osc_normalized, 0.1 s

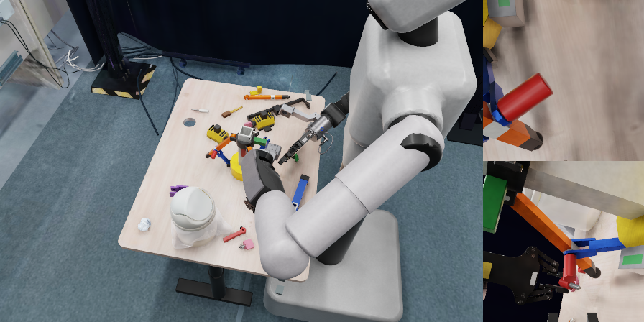R 224 -85 94, 56 82 -14, 17 -28 -95, 21. L 274 102 57, -1 -7 -100, -99 15 0, 14. Camera 214 696 1121, 11 -59 -80, -98 -19 0

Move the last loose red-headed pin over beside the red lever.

[0.000, 0.000, 0.000, 0.000, 0.000, 0.000, 0.42, -0.015, 0.011, -0.029, 0.011, 0.000, 0.101, 1.00]
